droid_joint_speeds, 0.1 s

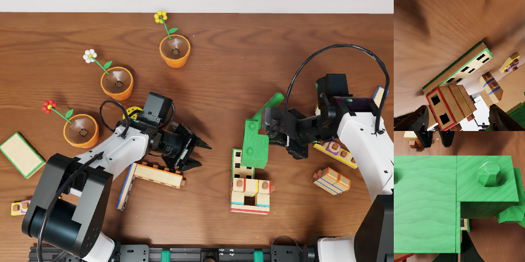R joints 1 90 61 -58 -41 -79, 276 -141 138, 4 66 -75, 99 -14 -7, 2. L joints -22 99 49 -22 48 -73, 258 18 77, -7 -76 -64, 72 -49 50, 47. Camera 24 31 901, 34 0 -94, 0 -100 0

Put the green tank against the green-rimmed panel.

[0.00, 0.21, -0.42, 0.52, -0.03, -0.05, 1.00, 0.00, 0.01, 0.01, 0.00, 0.00, 0.00, 0.47]
